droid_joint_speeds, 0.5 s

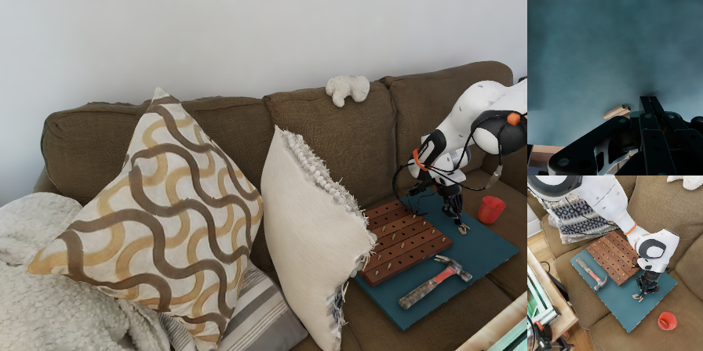R joints 0 86 -31 -74 17 124 136, 446 -312 61, -55 -19 -81, 32 -95 0, 4. Camera 1 733 880, 70 -37 -60, -43 -90 5

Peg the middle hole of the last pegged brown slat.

[0.05, -0.28, 0.03, -0.36, 0.00, 0.15, -0.17, 1.00]
